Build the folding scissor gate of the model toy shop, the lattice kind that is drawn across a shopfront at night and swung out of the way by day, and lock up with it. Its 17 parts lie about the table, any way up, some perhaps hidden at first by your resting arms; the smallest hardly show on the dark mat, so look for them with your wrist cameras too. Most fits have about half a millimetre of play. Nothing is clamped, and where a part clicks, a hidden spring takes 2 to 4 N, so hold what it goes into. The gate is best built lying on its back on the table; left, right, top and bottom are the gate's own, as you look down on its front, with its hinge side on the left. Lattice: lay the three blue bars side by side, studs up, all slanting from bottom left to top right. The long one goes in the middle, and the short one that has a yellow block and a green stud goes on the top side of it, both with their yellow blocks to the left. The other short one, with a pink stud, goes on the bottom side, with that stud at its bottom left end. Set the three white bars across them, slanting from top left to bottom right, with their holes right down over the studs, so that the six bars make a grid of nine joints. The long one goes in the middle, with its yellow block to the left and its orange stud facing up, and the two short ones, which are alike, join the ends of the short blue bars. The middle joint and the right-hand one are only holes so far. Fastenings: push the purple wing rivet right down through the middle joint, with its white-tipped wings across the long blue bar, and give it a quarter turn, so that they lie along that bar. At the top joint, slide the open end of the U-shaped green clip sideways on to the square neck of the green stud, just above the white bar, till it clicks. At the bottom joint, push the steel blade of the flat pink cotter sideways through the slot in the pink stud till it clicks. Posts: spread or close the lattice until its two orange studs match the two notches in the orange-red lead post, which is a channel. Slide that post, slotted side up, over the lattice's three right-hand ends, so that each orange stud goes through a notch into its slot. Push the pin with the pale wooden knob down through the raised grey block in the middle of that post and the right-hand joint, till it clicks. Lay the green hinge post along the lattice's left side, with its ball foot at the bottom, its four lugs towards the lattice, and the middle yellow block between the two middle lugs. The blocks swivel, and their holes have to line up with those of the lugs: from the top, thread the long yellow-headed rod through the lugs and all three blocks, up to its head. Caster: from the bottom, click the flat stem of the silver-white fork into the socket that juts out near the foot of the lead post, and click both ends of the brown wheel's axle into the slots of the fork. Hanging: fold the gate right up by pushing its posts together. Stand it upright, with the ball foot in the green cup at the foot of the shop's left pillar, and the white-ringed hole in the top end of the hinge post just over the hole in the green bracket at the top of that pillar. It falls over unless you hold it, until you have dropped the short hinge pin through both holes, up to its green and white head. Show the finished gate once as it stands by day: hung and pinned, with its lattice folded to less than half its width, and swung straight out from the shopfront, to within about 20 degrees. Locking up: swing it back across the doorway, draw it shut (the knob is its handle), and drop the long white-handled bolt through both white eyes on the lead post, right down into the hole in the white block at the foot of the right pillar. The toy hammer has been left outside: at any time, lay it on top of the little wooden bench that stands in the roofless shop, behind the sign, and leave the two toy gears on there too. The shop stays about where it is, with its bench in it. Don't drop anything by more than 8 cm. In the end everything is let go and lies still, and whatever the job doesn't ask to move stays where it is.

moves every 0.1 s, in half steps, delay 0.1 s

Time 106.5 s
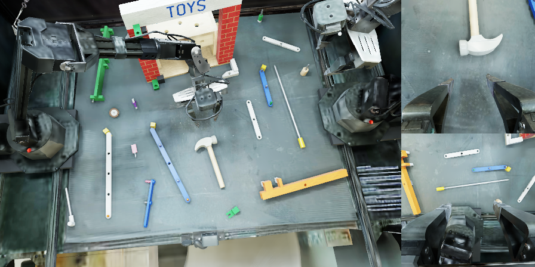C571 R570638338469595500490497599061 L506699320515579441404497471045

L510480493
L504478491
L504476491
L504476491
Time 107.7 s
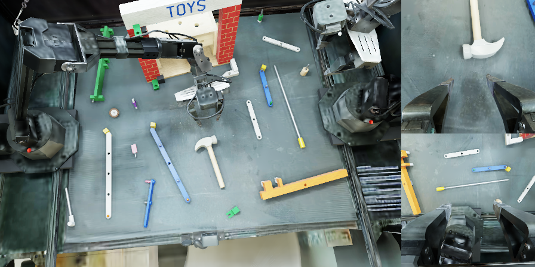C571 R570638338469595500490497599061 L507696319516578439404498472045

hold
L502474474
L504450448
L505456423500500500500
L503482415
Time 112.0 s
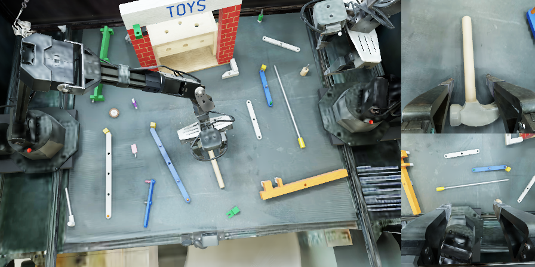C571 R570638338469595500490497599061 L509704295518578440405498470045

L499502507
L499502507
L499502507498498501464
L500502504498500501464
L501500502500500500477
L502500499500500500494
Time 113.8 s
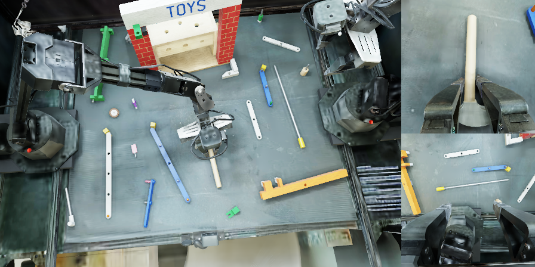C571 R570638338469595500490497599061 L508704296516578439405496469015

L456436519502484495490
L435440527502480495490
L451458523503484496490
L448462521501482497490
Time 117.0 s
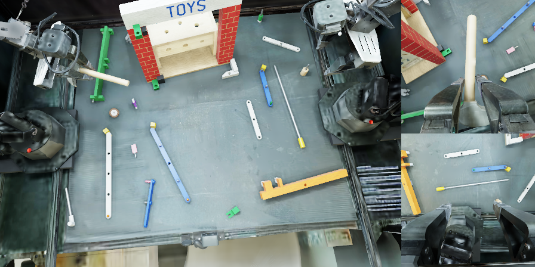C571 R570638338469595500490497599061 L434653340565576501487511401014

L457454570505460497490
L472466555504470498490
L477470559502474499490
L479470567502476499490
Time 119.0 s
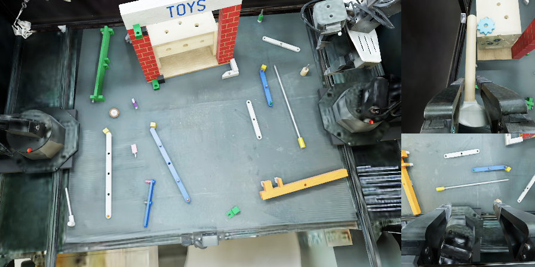C571 R570638338469595500490497599061 L431639396559576528529512405014

L583522524498522501490
L585526512500522500490
L587528502500522500504
L564518501499516498490
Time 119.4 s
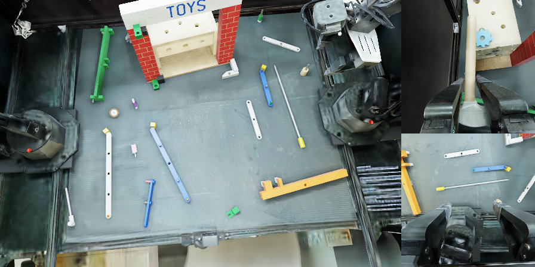C571 R570638338469595500490497599061 L444644398561577519517510402014

L563518499499516498495
L569520498499518498495
L583526495500522500495
L566516493502516499490
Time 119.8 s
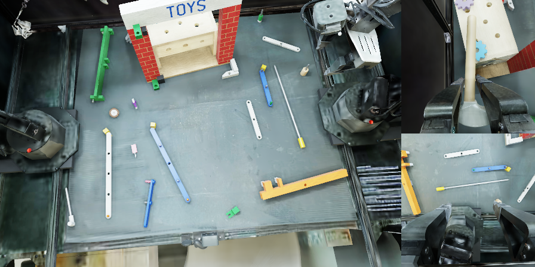C571 R570638338469595500490497599061 L454648397563577511507509401014

L565516495501516497490
L571520497501518497490
L580526494499520498490
L563516492500516500490
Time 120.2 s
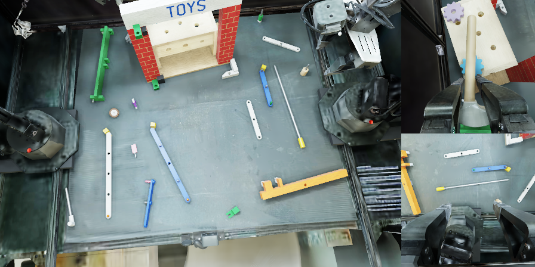C571 R570638338469595500490497599061 L465653396563577504497508400014

L564516493502516499490
L570518495502518499490
L576524494500518500490
L565514491499516498490
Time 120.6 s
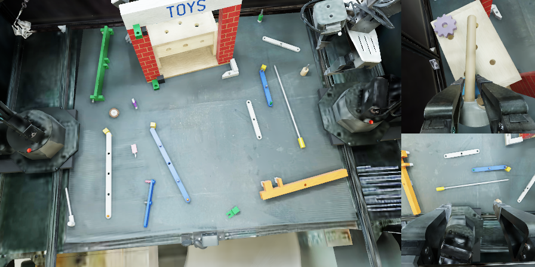C571 R570638338469595500490497599061 L475657395563578498488507401014

L555510489499514498490
L548508493501512497490
L545508495501510497490
L541504492501510497490
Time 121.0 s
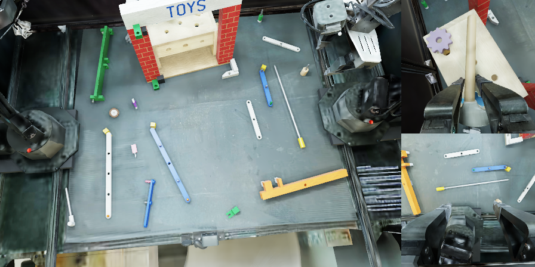C571 R570638338469595500490497599061 L482661394562578493481506402014

L536500495501510497490
L529500494502508499490
L527498495502506499490
L526496493502506499490
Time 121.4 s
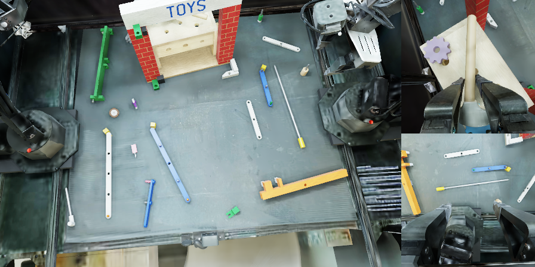C571 R570638338469595500490497599061 L486662393562578490477506403014

L524498494501506497504
L522498495501506497500
L519494497503504496490
L514492497
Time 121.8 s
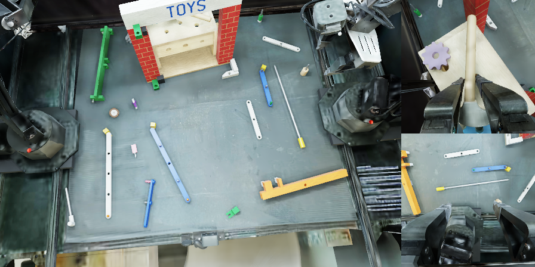C571 R570638338469595500490497599061 L489663393561578489475505403014

L512492496
L510490497
L509490495
L508490498501502497504
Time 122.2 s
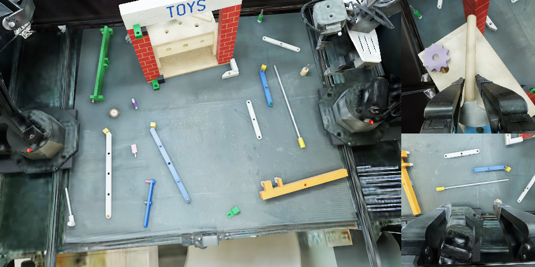C571 R570638338469595500490497599061 L489663393562578489475506403014

L505494497502502499490
L502494499500500500495
L501500497500500500495
L500500500500500500495
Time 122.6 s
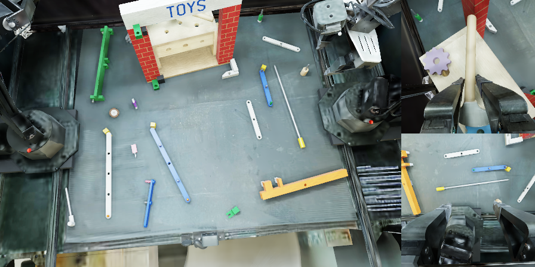C571 R570638338469595500490497599061 L490662392562577489474507404014

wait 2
L505514502500502500490
L511524503502506499490
L513530504501506497490
L513528504
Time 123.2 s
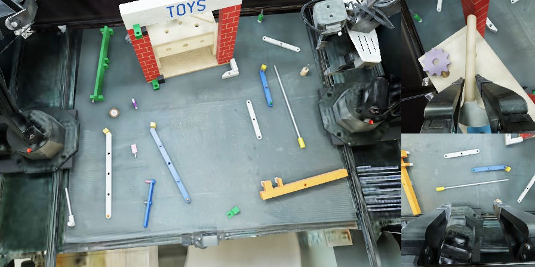C571 R570638338469595500490497599061 L491665393562577488472508404014

L509524504501502497490
L508522503
L504522500500504500490
L503526496
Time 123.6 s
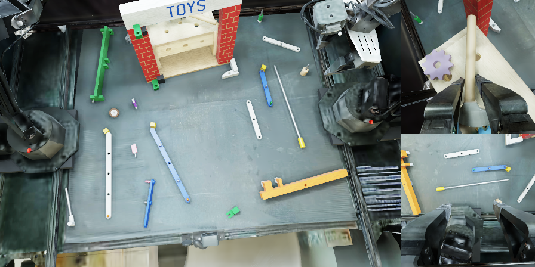C571 R570638338469595500490497599061 L493668394563576488471509405014

L500526496
L500522496
L499518494
L499516494
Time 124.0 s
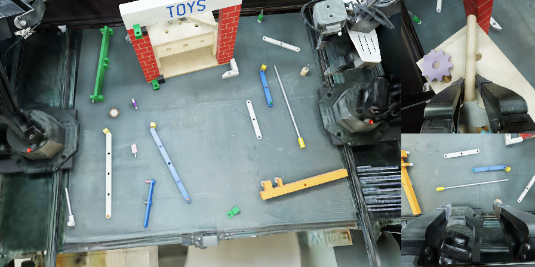C571 R570638338469595500490497599061 L493669394563576488470510405014

L498514492
L498512492
L497512495
L498510496
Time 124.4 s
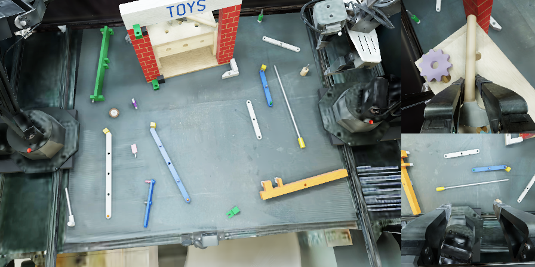C571 R570638338469595500490497599061 L493670394563576487470509405014

L498508496498500501514
L498506496498500501513
L499506498498500501510
L498504496
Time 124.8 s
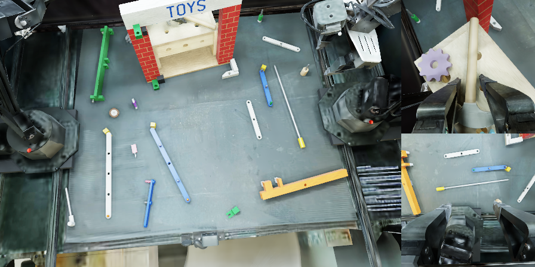C571 R570638338469595500490497599061 L493670394564576488470509405025

L498504496
L498504496
L498504496
L499504498
hold
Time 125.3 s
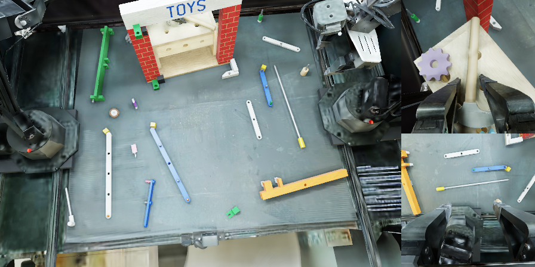C571 R570638338469595500490497599061 L493670394563576487470509405025

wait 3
L501486497
L501472497
L502452499
L505430502
L470404516509494500500
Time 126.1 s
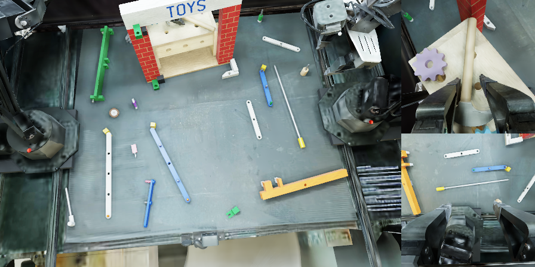C571 R570638338469595500490497599061 L492668391561578483468504405026

L431388523514488502500
L404370528517484502500
L391372532518480504500
L387382525514478506500
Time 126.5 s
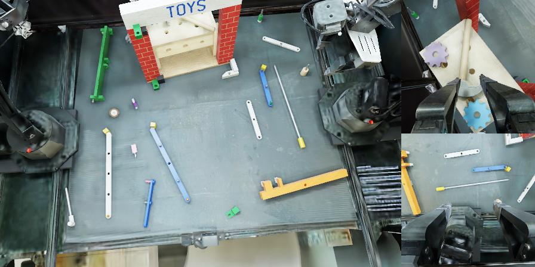C571 R570638338469595500490497599061 L480653393557581489472507404026

L388384518515478508500
L400404503513480507500
L411422490513480507500
L419438479513482507500
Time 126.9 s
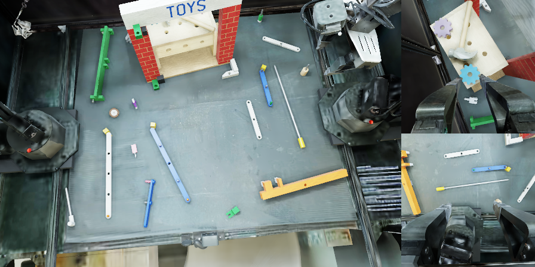C571 R570638338469595500490497599061 L464640392552585498481509402026

L443454487511486503500
L451472476505494502500
L453490457499500503500
L448494444497502504500
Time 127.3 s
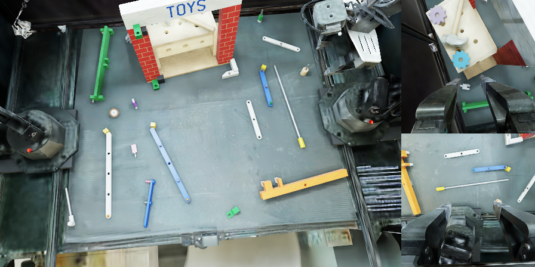C571 R570637338469595500490497599061 L456638385548587499482509402026

L463490463
L471498461500500500500
L472510451501502502500
L472516438501504502500
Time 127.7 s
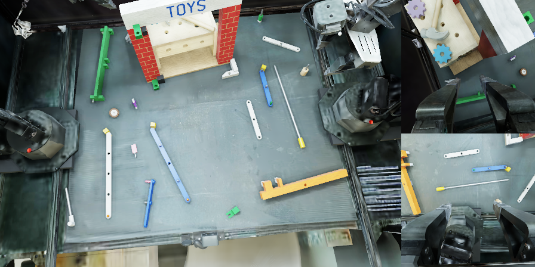C571 R570637338469595500490497599061 L450640376546589495480505402026

L483508455
L485510454501504502500
L481514447501504502500
L479520434499504503500
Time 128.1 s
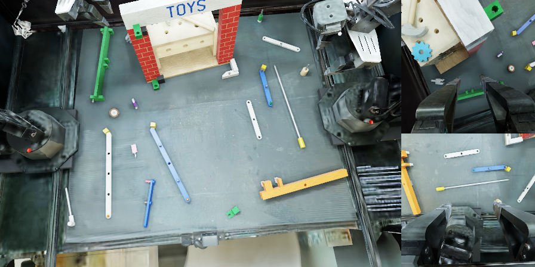C571 R570637338469595500490497599061 L446643365543590491476502403026

L484512456
L487516457501502502500
L487522448499502503500
L487526437497504504500
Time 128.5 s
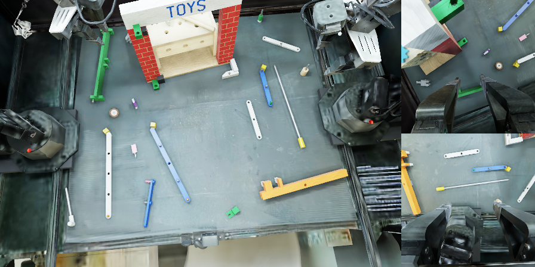C571 R570637338469595500490497599061 L443648354540591488472499404026

L493518456
L501522459501504502500
L506530452500506504500
L511538438501510506500
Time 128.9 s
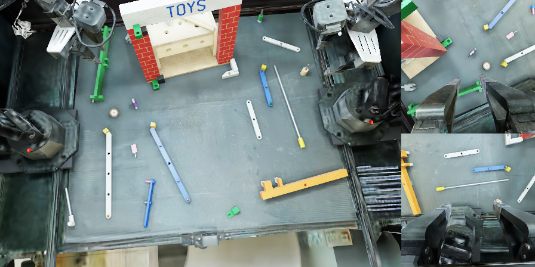C571 R570637338469595500490497599061 L442653344536592484468496405026

L510526459502506504500
L516528462503510505505
L523536463505512509505
L532544449506520512500
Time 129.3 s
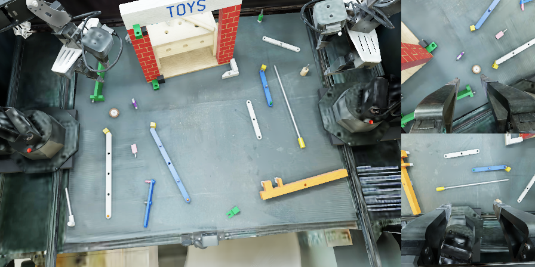C571 R570637338469595500490497599061 L443659334530593481461494408030

L527534466506514508500
L532534470505514506500
L539540471506514508500
L547548460507518510500
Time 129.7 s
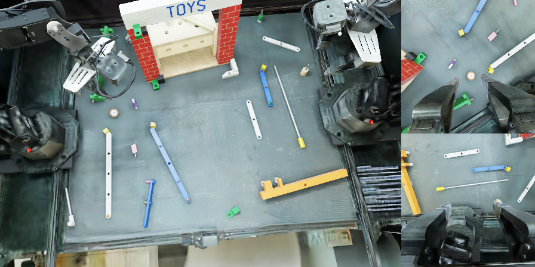C571 R570637338469595500490497599061 L448665326522596481451494413030

L536536470505514506500
L537534472507514505507
L542540469510516506507
L550546458510520506500
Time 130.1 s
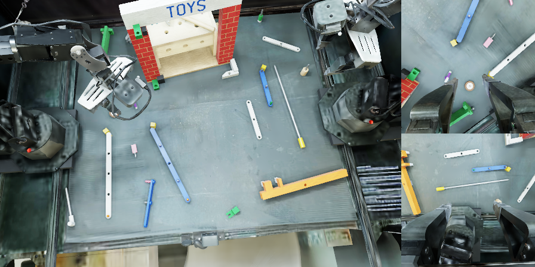C571 R570637338469595500490497599061 L452673319514597482442493419037

L542530472508516503500
L548526475509514500500
L555532471509516500500
L562540459510522502500
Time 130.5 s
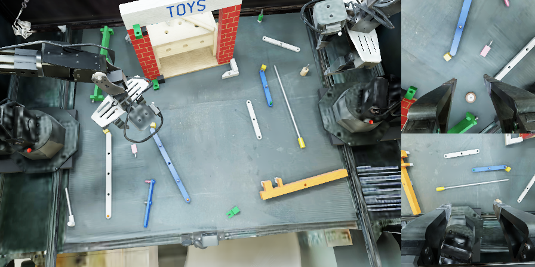C571 R570637338469595500490497599061 L457680312506599485433493426037

L550524471508516498500
L550524471508516498500
L554530470511520499500
L559536462511522499500
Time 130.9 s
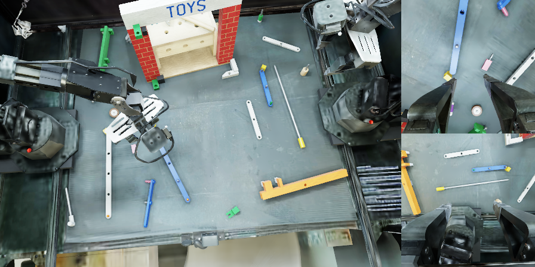C571 R570637338469595500490497599061 L463687306501599489424493435037

L550524470507518496500
L544520477506512495500
L544514481506512495500
L543514482506512495500
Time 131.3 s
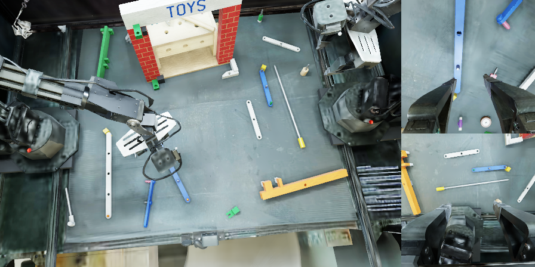C571 R570637338469595500490497599061 L468693300498600493418494443037

L539510484505510493500
L536506488503508494500
L532502492503506494500
L530500493502504495500
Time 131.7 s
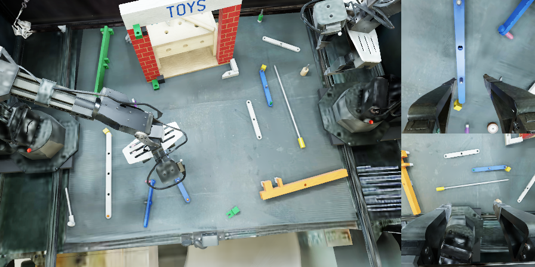C571 R570637338469595500490497599061 L470696297497600495414495448037

L530500493502504495500
L529500494503504494500
L528500492503504492500
L525496496501504493500
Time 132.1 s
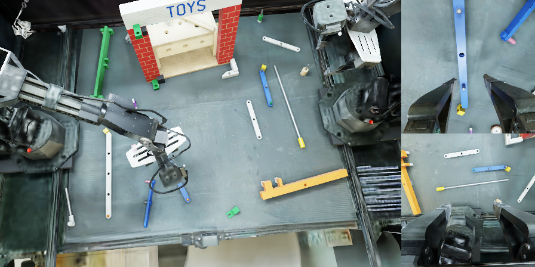C571 R570637338469595500490497599061 L472698296496600497413495451037

L525494500501500493500
L522492502499498494500
L520490503501500493500
L520490503501500493500
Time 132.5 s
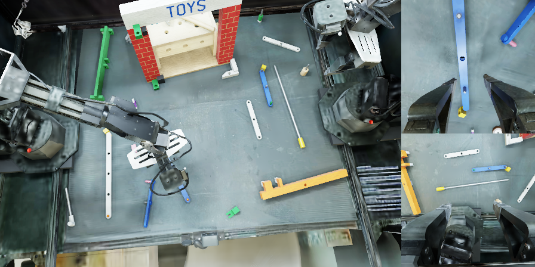C571 R570637338469595500490497599061 L472698295496600497413495452037

L520490503499498494500
L517490502499498494500
L510494502
L505496502
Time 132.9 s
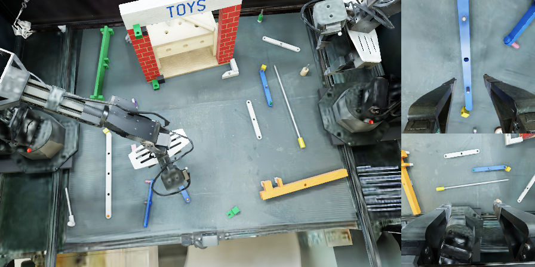C571 R570637338469595500490497599061 L474697295498600497412497452037

L504498503
L504498503
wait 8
L499512503
L499522503
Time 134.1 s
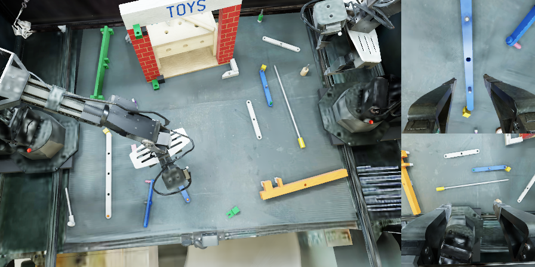C571 R570637338469595500490497599061 L475697296499600497412498452037

L497526504
L491532505
L488532504
L488532502
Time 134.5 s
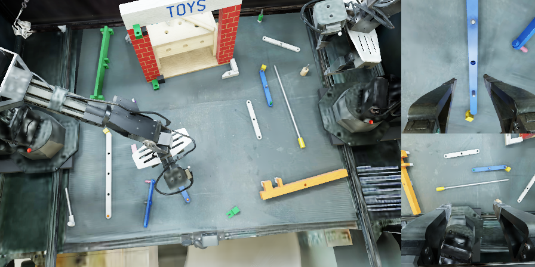C571 R570637338469595500490497599061 L477699296501600497413500451037

L488530502
L488530502
L488530502
L486526503
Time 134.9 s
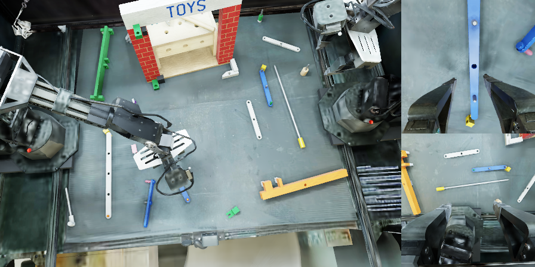C571 R570637338469595500490497599061 L477702296501600497413500451037

L486520503
L486516503
L486514503
L488514502
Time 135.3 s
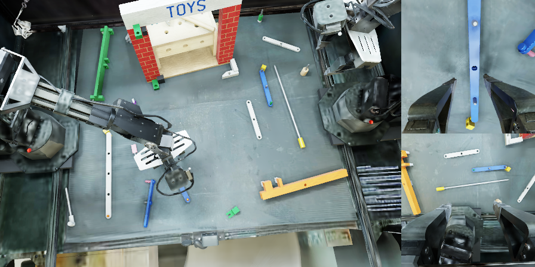C571 R570637338469595500490497599061 L477703296501600497413500451037

L488514502
L489510501
L494506501501500502471
L496504500501500502471
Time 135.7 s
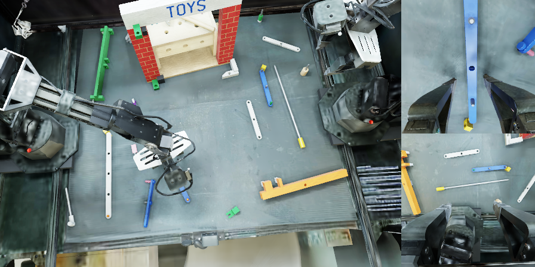C571 R570637338469595500490497599061 L475705296499600497413498451026

L498502501500500500483
L497502499500500500495
L499500498500500500495
L502500499500500500495
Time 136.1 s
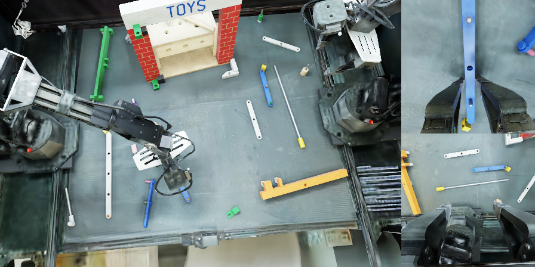C571 R570637338469595500490497599061 L475705296499600497413498451014

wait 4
R494520505495516496500 L497478499
R489542508491530491500 L497456499
R484558513490540489495 L505440509499490498490
R485562515489542488495 L519430515499480494490
R487564514489542488494 L526450525499468494504
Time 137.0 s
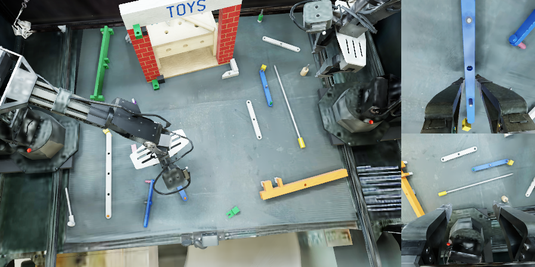C571 R567645340473596500511503599057 L473700297496600498415495448014

R488564515491542487500 L530468532498462492500
R488564515492542489495 L525494525499472494490
R487562514493542490500 L523508517499484494490
R487564514493542490495 L519518506499494494504
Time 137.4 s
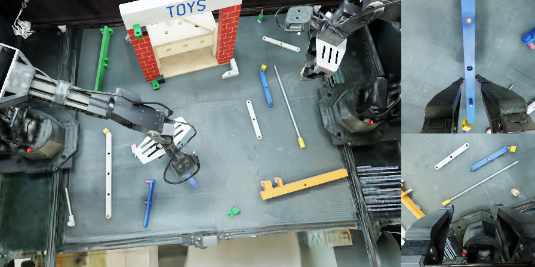C571 R565655342480598500537507593052 L476699301497600497425496434014

R488564515492542489500 L514520502
R488564515494542488495 L509518500501498497490
R488564515494542489500 L504514503
R488564515494542489495 L504514500499498498504
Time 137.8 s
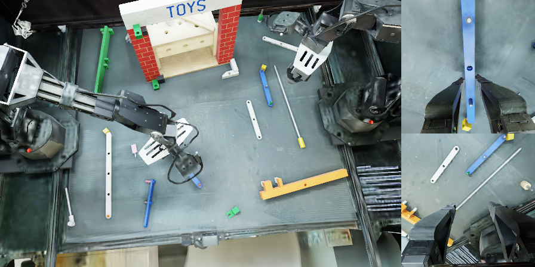C571 R562666345486599500561508579046 L477703301499600497425497434014

R488564515494542489500 L503516501
R489564517497542490500 L503510501499498498490
R490564516497542490500
R490562515499542489500 L504500503499500498504
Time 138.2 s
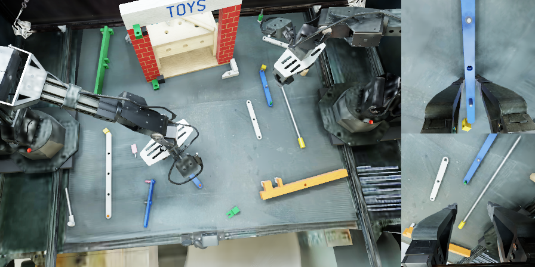C571 R560677347492600500580506560043 L478705301499600497425498434014

R490564516499542489500 L504500503
R490560515500538491500 L503500501500498500490
R493552513498534492500
R497542511499528494500 L503502501500498500504
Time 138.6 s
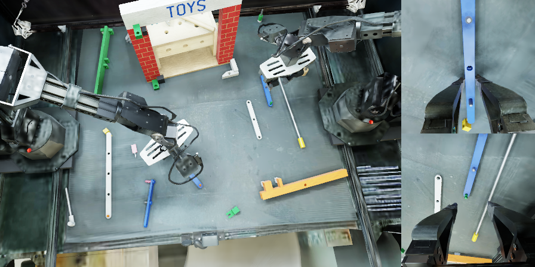C571 R557687349498600500592502538043 L478705301500600497425498434014

R499524507500516496500
R503520505500512496500 L501502502500500500490
R501520506500512496500
R499520507501514497500 L501502502500498500504
